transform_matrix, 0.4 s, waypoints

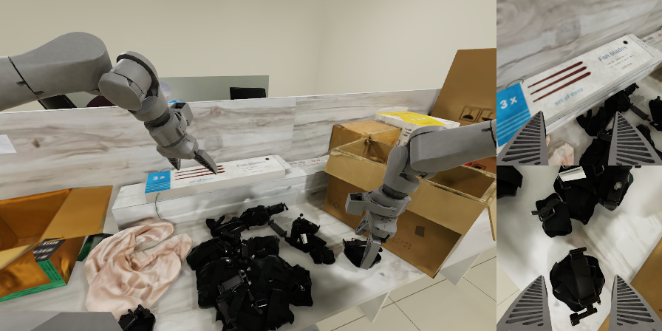R 222 -339 43, 10 4 -99, 95 -29 8, 118. L 328 200 279, 54 -12 -83, -21 -98 0, 119. Base. Camera -241 24 586, 89 1 -46, 1 -100 0
right matrix: 0.289 0.953 0.096 0.222 0.955 -0.294 0.043 -0.339 0.069 0.080 -0.994 0.043; gripper: 0.118
left matrix: 0.813 -0.209 0.544 0.328 -0.172 -0.978 -0.120 0.200 0.557 0.004 -0.831 0.279; gripper: 0.119
base: 0.000 0.000 0.000

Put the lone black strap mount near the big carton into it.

right matrix: 0.287 0.954 0.089 0.222 0.956 -0.291 0.040 -0.338 0.064 0.074 -0.995 0.031; gripper: 0.059
left matrix: 0.812 -0.208 0.545 0.328 -0.171 -0.978 -0.119 0.200 0.558 0.003 -0.830 0.279
